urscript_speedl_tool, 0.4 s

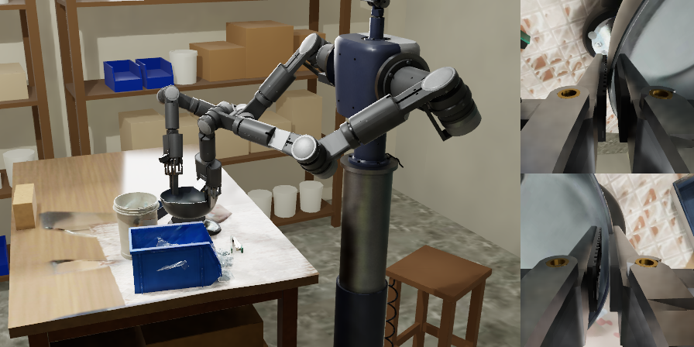R -296 789 1992, 3 93 -36, -61 30 73, 5. L -162 778 1858, -3 90 44, -77 -30 56, 5. Camera 908, 0 34 94, 100 0 0

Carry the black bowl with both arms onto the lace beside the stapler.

speedl(in_tool([-0.024, -0.052, 0.009, -0.01, 0.02, 0.05]), a=5) # right
rq_move(255) # right
speedl(in_tool([-0.003, -0.052, -0.019, 0.02, -0.01, 0.06]), a=5) # left
rq_move(255) # left
